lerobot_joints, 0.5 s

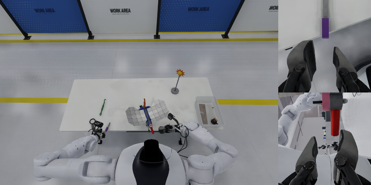R joints -47 -35 20 -83 58 -30 60, 326 -99 171, -3 100 -1, 1 -1 -100, 33. L joints 73 -1 -30 -112 17 12 -1, 339 377 60, 63 -20 -75, -30 -95 -1, 27. Camera -94 26 1335, 55 3 -84, 2 -100 -3
{"right_j1.pos": -47.1, "right_j2.pos": -35.4, "right_j3.pos": 19.9, "right_j4.pos": -83.3, "right_j5.pos": 58.2, "right_j6.pos": -29.5, "right_j7.pos": 60.1, "right_grip.pos": 27, "left_j1.pos": 72.8, "left_j2.pos": -1.2, "left_j3.pos": -29.8, "left_j4.pos": -112.2, "left_j5.pos": 16.8, "left_j6.pos": 12.4, "left_j7.pos": -0.6, "left_grip.pos": 23}

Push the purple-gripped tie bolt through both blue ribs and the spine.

{"right_j1.pos": -49.5, "right_j2.pos": -38.5, "right_j3.pos": 21.4, "right_j4.pos": -80.6, "right_j5.pos": 56.6, "right_j6.pos": -30.7, "right_j7.pos": 60.4, "right_grip.pos": 28, "left_j1.pos": 72.8, "left_j2.pos": -1.2, "left_j3.pos": -29.8, "left_j4.pos": -112.2, "left_j5.pos": 16.8, "left_j6.pos": 12.4, "left_j7.pos": -0.6, "left_grip.pos": 23}
